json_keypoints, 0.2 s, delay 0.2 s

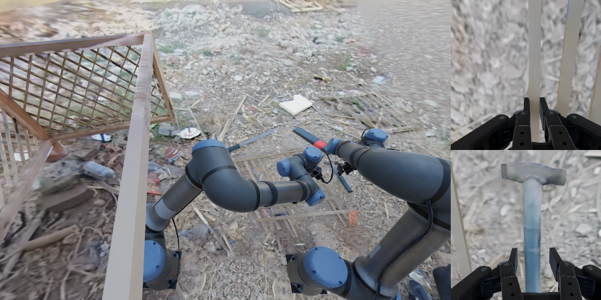R 482 -637 53, 0 0 -100, 17 -99 0, 42. L 399 -342 15, 0 -1 -100, -98 -21 0, 14. Camera -102 22 920, 65 3 -76, 3 -100 -1
{"right": {"points": [481.5, -636.9, 173.5, 476.4, -606.6, 53.4, 487.0, -667.5, 53.5]}, "left": {"points": [399.6, -341.4, 134.7, 382.6, -345.6, 14.8, 415.8, -338.6, 14.7]}}

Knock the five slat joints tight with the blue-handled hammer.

{"right": {"points": [483.5, -636.5, 157.3, 478.0, -606.0, 37.2, 489.2, -667.1, 37.3]}, "left": {"points": [399.7, -341.5, 135.0, 389.4, -344.2, 15.0, 409.0, -340.0, 15.0]}}
